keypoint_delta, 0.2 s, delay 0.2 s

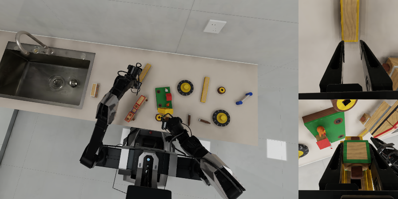R 88 802 39, -38 77 51, -92 -39 -9, 31. L -97 881 283, 16 94 30, 87 0 -49, 20. Camera 950, -1 98 19, 100 1 0

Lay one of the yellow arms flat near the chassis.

R500498500471487497528511503 L500503500503500499496500504
